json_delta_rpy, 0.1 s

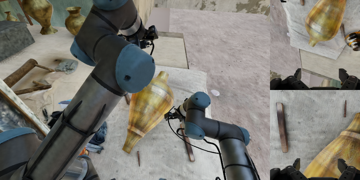R 402 -164 286, 25 14 -96, -8 99 12, 87. L 488 64 739, 70 -24 -68, 4 96 -29, 88. Camera -42 60 981, 71 4 -71, 7 -100 1

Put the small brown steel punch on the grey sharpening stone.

{"right": {"position": {"x": -11.9, "y": 22.3, "z": -20.7}, "rotation": {"roll": -0.6, "pitch": 1.5, "yaw": 0.6}}}
